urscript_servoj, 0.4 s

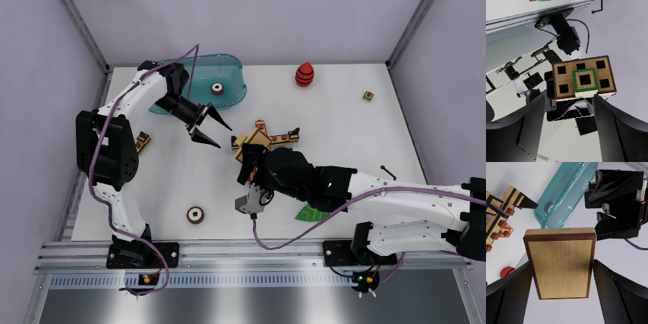R joints 67 66 46 -13 16 -100, 211 -5 219, 56 64 -53, 7 60 80, 63. L joints -15 110 93 -80 57 -42, 270 74 216, -28 -79 -54, 62 -58 53, 52. Camera -165 17 872, 48 0 -88, -1 -100 -1
servoj([1.1750, 1.1601, 0.7954, -0.2226, 0.2851, -1.7488]) # right
rq_move(68) # right
servoj([-0.2616, 1.9278, 1.6284, -1.3973, 0.9937, -0.7398]) # left
rq_move(100) # left

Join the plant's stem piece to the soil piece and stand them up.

servoj([1.1782, 1.1829, 0.7615, -0.2286, 0.2401, -1.7731]) # right
rq_move(109) # right
servoj([-0.2743, 1.9855, 1.6404, -1.5177, 1.0975, -0.6912]) # left
rq_move(101) # left
